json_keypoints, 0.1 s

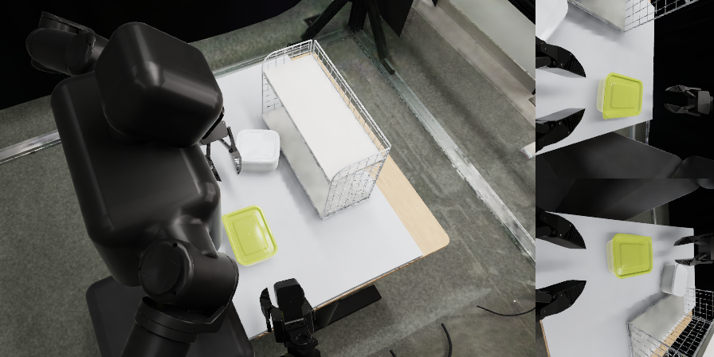R 166 -200 90, 13 75 -65, 98 -17 0, 47. L 180 138 88, 1 -82 -57, -100 -1 0, 46. Camera 14 -466 1116, 22 46 -86, 91 -42 0
{"right": {"points": [150.3, -289.6, 168.2, 133.0, -194.4, 89.9, 198.5, -205.9, 89.6]}, "left": {"points": [178.6, 236.7, 156.2, 146.9, 137.7, 88.0, 212.6, 138.4, 88.0]}}

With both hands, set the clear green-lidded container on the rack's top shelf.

{"right": {"points": [147.6, -285.5, 167.8, 126.2, -192.4, 88.2, 190.8, -200.8, 87.7]}, "left": {"points": [183.0, 235.0, 155.3, 147.2, 138.2, 86.0, 212.1, 136.1, 85.8]}}
